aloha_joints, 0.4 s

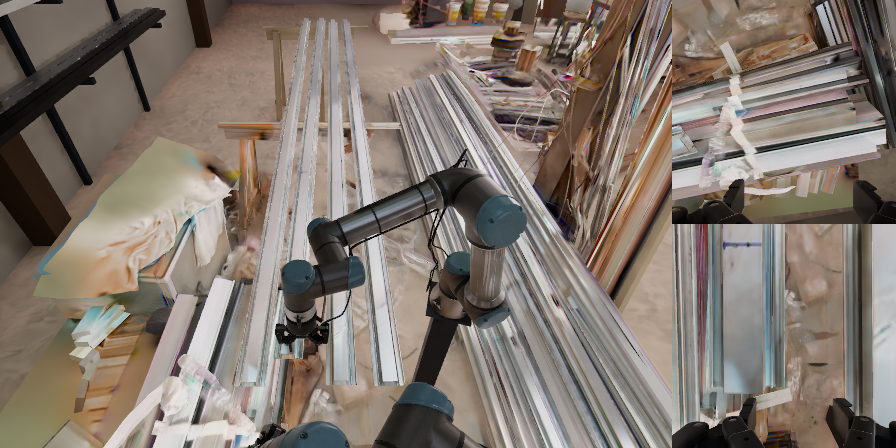R joints 125 -75 91 -105 -90 -72, 405 61 965, 0 0 -100, -96 -29 0, 66. L joints 72 -127 112 -103 -82 -15, 369 434 1175, 48 -1 -88, 2 100 -1, 88. Camera 167 571 1920, 21 -72 -67, -96 -29 1
[1.253, -2.219, 1.959, -1.791, -1.440, -0.270, 1.00, 2.175, -1.314, 1.586, -1.839, -1.571, -1.257, 0.75]

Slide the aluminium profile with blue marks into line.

[1.253, -2.219, 1.959, -1.791, -1.440, -0.270, 1.00, 2.099, -1.247, 1.495, -1.815, -1.575, -1.332, 0.75]
